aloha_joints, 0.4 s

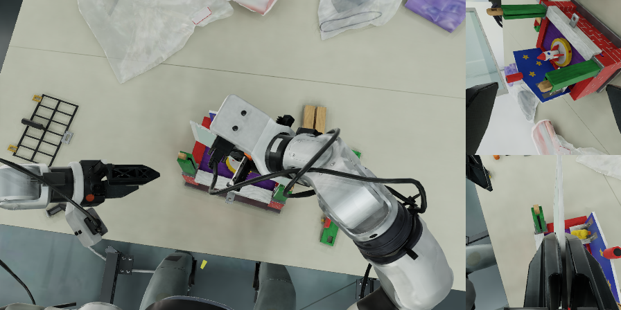R joints -120 -53 57 10 86 76 32, 288 17 294, 21 67 -72, 95 -31 0, 3. L joints -151 109 -140 0 -6 -71 -27, 226 141 224, 27 -79 -54, -17 52 -84, 82. Camera 141 -16 837, 24 4 -97, 17 -98 0
[-2.632, 1.904, -2.451, -0.006, -0.103, -1.238, -0.470, 1.00, -2.103, -0.922, 0.986, 0.173, 1.508, 1.322, 0.566, 0.04]

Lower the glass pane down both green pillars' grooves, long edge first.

[-2.632, 1.904, -2.451, -0.006, -0.103, -1.238, -0.470, 1.00, -2.083, -0.905, 1.045, 0.142, 1.348, 1.179, 0.807, 0.00]
